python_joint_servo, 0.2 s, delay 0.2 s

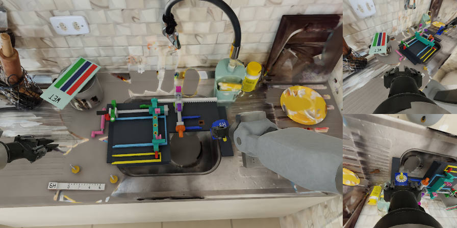R joints -97 -66 37 115 -27 10 -8, 519 -249 118, 49 10 -87, -17 99 2, 54. L joints -116 -20 162 -114 -89 36 21, 467 302 163, 48 -39 -79, -63 -77 0, 22. Camera 126 -62 952, 48 -2 -88, -4 -100 0
right.servo_j([-1.702, -1.151, 0.642, 2.011, -0.478, 0.169, -0.145])
right.gripper.move(0.054)
left.servo_j([-2.028, -0.357, 2.830, -1.990, -1.546, 0.624, 0.372])
left.gripper.move(0.022)

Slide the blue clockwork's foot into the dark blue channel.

right.servo_j([-1.845, -1.254, 0.778, 1.836, -0.243, 0.179, -0.291])
right.gripper.move(0.013)
